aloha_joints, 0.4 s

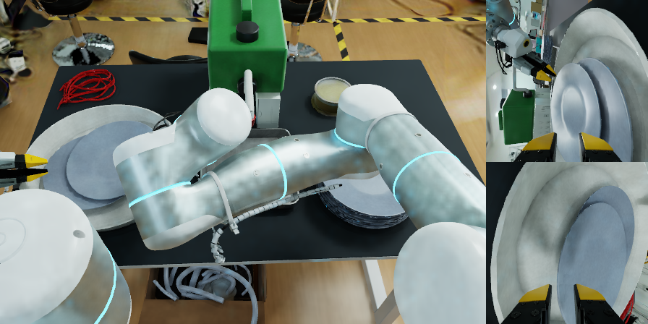R joints 20 18 -112 112 45 167 -127, 676 226 73, 30 49 -82, 25 79 56, 24. L joints 86 99 43 88 8 20 129, 660 485 90, 37 -87 -31, -17 26 -95, 23. Camera 57 38 845, 63 -2 -78, -2 -100 1
[1.506, 1.735, 0.748, 1.533, 0.135, 0.350, 2.244, 0.16, 0.348, 0.313, -1.959, 1.955, 0.777, 2.917, -2.220, 0.17]

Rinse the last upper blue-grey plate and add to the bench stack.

[1.506, 1.735, 0.748, 1.533, 0.135, 0.350, 2.244, 0.17, 0.362, 0.335, -1.979, 1.924, 0.764, 2.900, -2.236, 0.17]
